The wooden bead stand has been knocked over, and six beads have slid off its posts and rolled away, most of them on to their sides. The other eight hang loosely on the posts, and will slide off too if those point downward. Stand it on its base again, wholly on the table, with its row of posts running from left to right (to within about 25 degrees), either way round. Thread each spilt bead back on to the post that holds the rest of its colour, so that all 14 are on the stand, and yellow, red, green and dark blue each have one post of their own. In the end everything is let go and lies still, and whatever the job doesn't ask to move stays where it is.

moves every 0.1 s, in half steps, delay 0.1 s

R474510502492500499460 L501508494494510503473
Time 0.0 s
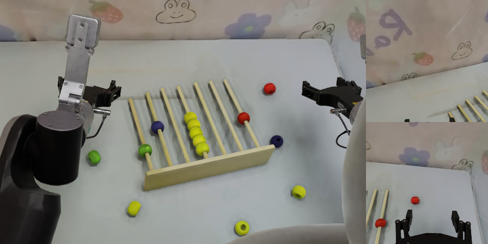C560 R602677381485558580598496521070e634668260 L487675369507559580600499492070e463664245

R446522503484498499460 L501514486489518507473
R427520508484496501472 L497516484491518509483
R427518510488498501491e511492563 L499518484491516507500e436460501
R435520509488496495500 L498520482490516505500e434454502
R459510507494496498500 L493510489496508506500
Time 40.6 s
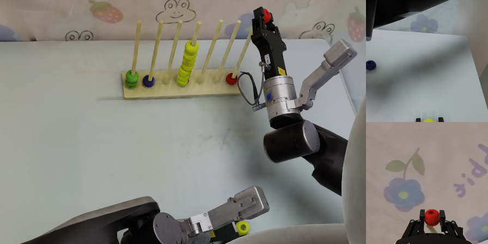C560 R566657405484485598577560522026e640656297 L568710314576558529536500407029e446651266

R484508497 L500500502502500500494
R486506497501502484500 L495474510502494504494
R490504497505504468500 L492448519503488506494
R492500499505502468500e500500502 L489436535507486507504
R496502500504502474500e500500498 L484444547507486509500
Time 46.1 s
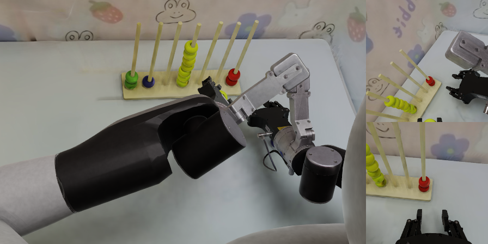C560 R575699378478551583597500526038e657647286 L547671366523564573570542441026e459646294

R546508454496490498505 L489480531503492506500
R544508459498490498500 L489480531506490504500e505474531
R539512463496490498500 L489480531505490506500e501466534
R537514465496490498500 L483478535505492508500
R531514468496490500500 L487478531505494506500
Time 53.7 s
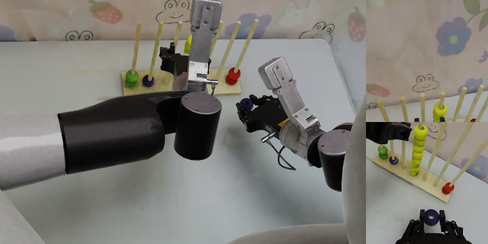C560 R563686371464560572580480556026e659643291 L527668387499546589600499502036e453630302

R480492504502498496500 L458496472e459502460
R476490504502498494500 L444496469498502500500
R469486505502498494500 L432494468
R478492504 L450496478500502502500
R476492502502498498500 L451498482500502500507
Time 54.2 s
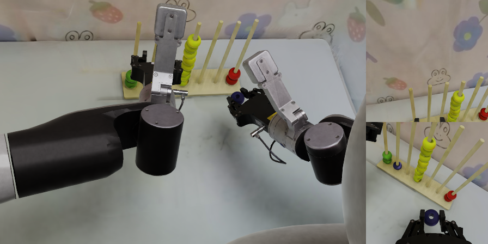C560 R558683372466560573578475557026e653646295 L514666379500546589600499501036e440626291

R476490504502498496500 L440498477500504500507
R471486506502496494500 L426498476
R478492502 L447500482e468484449
R476490504500498496500 L447500484498500502500e472484447
R471488506502498494500 L439500481498504500500
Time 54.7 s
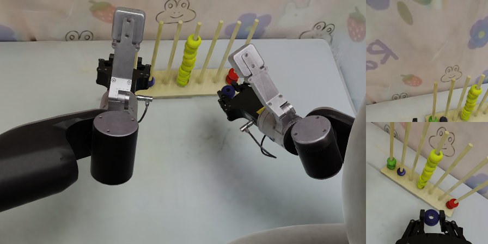C560 R552680373467560573576471558026e648648299 L501665375502546589600499498043e430620278

R467484505504496494500 L433500482
R465486505502496494500 L433502480498500502500
R461482507503498492500 L431502480498504502500
R469486505e475490532 L447502488
R465484505502496496500e477482536 L449502488
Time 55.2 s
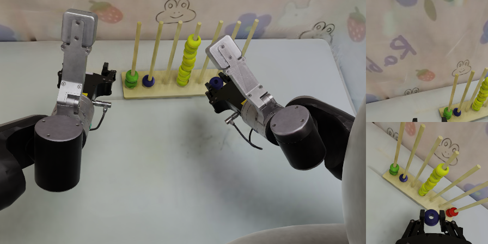C560 R545676375469560574573466559026e639650305 L485666370505548588600499495043e424611263

R465476513505496490500 L445504483500504500500
R455474510505494490500 L435508483
R453474508505494492500 L437508485498502504500
R455476508505496492500e456476541 L447508486
R453476508505496492500e456468544 L451508486498502502500
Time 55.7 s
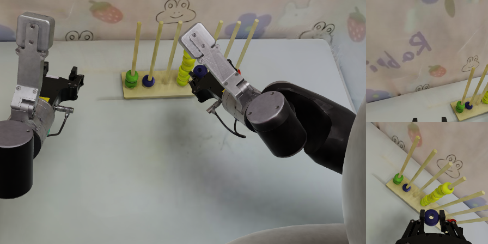C560 R536671377471560574568459560026e630648313 L472666367507548587600500492043e422604252

R457468512507496491500 L457510486498504500500
R455470508505496490500 L459508487498504502500
R455472508505496490500 L465510487
R457470510505496492500e461456539 L469510489498502502500
R471480506e483450537 L483506493
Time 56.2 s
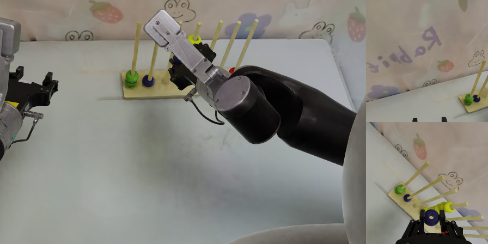C560 R525664379473560575562451561026e619643320 L463668364510549586599500488043e422599245

R481476510506498495500 L485504493500502500500
R479482506505498492500 L489506493
R476484504502496494500e478462522 L485508493498502502500
R482488502e490454525 L490504495
R489484507504500496500 L492504495
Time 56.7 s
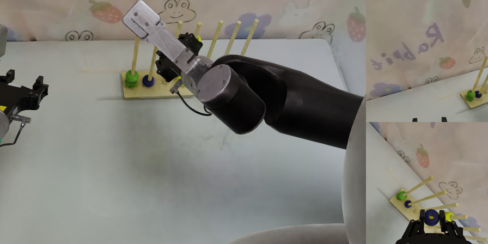C560 R519660380474559576559447561026e614633327 L460669363512550586599500486043e422597243

R492488505502500494500 L494502498
R488492501e491460517 L494504496498502500500
R488490503502498498500e494450520 L492504495
R491484507506498497500 L490504497
R492492505 L494502498500502500500
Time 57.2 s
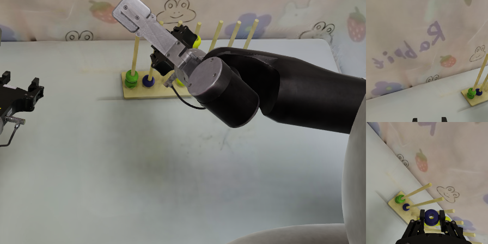C560 R517657381475559577557445561026e612625330 L458669362512551585599500486043e422597242

R494498501e493472509 L498502496
Re497474508 L498502498
R502496504
hold
hold
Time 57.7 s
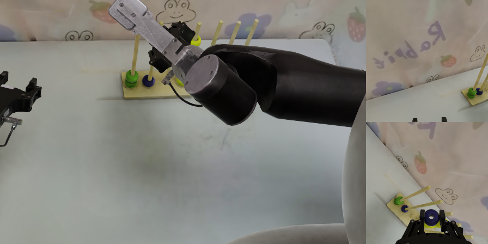C560 R516656382475558577556444561026e611620332 L457670362513550585599500485043e422597242

hold
R494506528498500498500
R490506549
R491498553
R493498538e489456509
R492500527e489456509
R492496529
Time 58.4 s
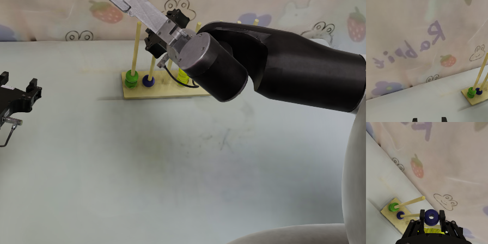C560 R514658391475560576556445562026e609615333 L457670362513551585599500485043e422597242

R495498518
R501502508
R504506504e502482502
R509506507e506480502
R513500509
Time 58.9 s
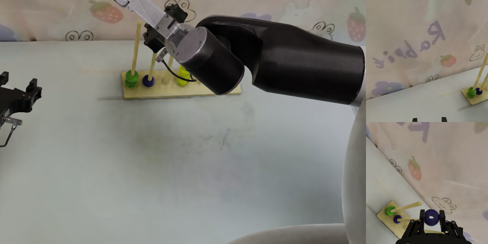C560 R514659394475559576556444561026e608612334 L457670362513551585599500485043e422597242

R508502505
R504500502497510512500
R504500502492518525500
R504502502490522529500
R504502500490522529500
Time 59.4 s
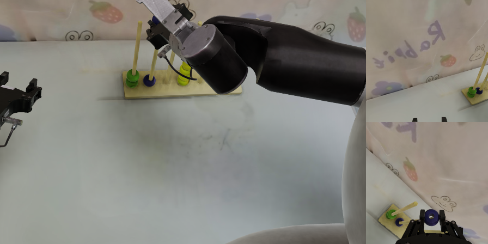C560 R515659396475559577567453558026e609614333 L457670362513551585599500485043e422597242

R502504500490522529500
R502504500490522529500
R502506500492522529500
R502506500492522529500
R502508498490522529500
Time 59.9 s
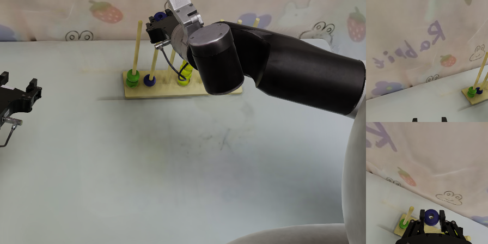C560 R516659396475558577587478544026e610621332 L457670362513551585599500485043e422597242

R502506498490522529500
R500506496493512517500
R498504496498502506500
hold
hold
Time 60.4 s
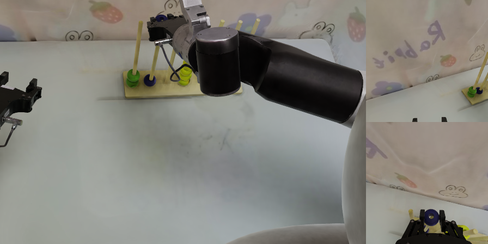C560 R517661396475559577594494535026e611627330 L457670362513551585599500485043e422597242

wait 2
R500514500497508508508
R502530500497514518500
R502556498499508512500
R502574496502502502500
R502578496504502498500
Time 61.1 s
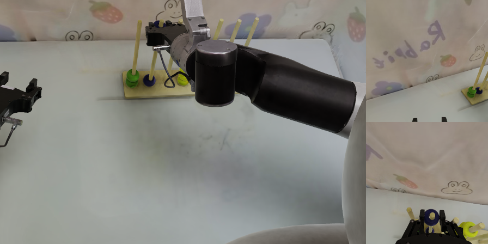C560 R516667396474556578596503529026e611631328 L457670362513551585599500485043e422597242

R500576496504500500500
R501578494504500500500
R502578494504500500500
R501580494504500500500
R501580494504500500500e488542473
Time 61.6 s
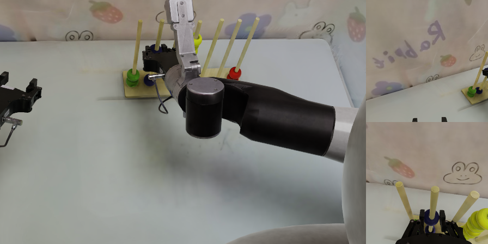C560 R516685396474551582596503529027e610639324 L457670362513551585599500485043e422597242

R501578492504500500500e486542471
R501560492504500500500
R501538494506500501500
R500520496504500500514
R500512496500500500507
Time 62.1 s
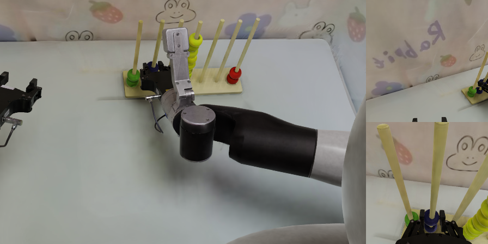C560 R517698396473547584596502529028e608645319 L457670362513551585599500485043e422597242

R504494478
R512486457
R517472437
R522460428
R520456433e538514483
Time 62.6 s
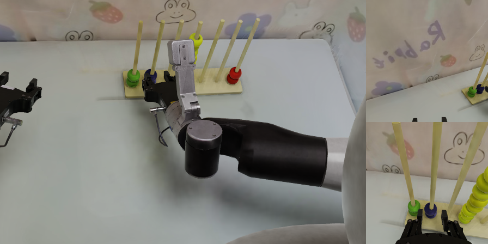C560 R519694386473546585596503529034e613647318 L457670362513551585599500485043e422597242

R517460443e530518480
R511480469
R503494490
hold
hold
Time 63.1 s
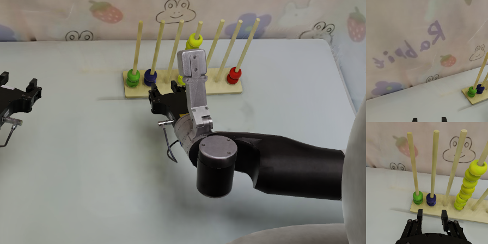C560 R522688377473547584596503530034e618648316 L457670362513551585599500485043e422597242

hold
hold
hold
hold
hold
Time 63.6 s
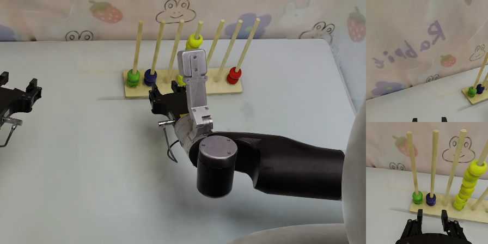C560 R522688377473547584596502529034e618648316 L457670362513551585599500485043e422597242

hold
hold
hold
hold
hold
